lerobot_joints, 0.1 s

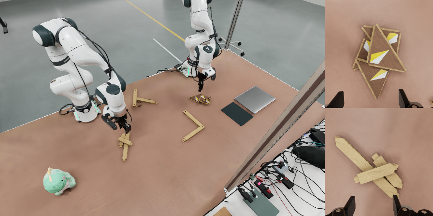R joints -1 -13 26 -155 9 144 93, 366 -362 144, 2 0 -100, -97 -26 -1, 59. L joints -5 -19 -33 -162 -17 144 -71, 303 330 135, 0 0 -100, 77 -64 0, 80. Camera 1061 -512 1104, -56 36 -75, 53 85 1
{"right_j1.pos": -1.0, "right_j2.pos": -13.3, "right_j3.pos": 26.2, "right_j4.pos": -155.3, "right_j5.pos": 9.0, "right_j6.pos": 144.2, "right_j7.pos": 92.7, "right_grip.pos": 66, "left_j1.pos": -4.8, "left_j2.pos": -19.1, "left_j3.pos": -32.5, "left_j4.pos": -161.6, "left_j5.pos": -16.8, "left_j6.pos": 144.2, "left_j7.pos": -71.5, "left_grip.pos": 89}

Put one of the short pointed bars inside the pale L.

{"right_j1.pos": -6.1, "right_j2.pos": -6.3, "right_j3.pos": 29.8, "right_j4.pos": -153.1, "right_j5.pos": 6.3, "right_j6.pos": 148.0, "right_j7.pos": 119.1, "right_grip.pos": 65, "left_j1.pos": -4.8, "left_j2.pos": -19.1, "left_j3.pos": -32.5, "left_j4.pos": -161.6, "left_j5.pos": -16.8, "left_j6.pos": 144.2, "left_j7.pos": -71.5, "left_grip.pos": 90}
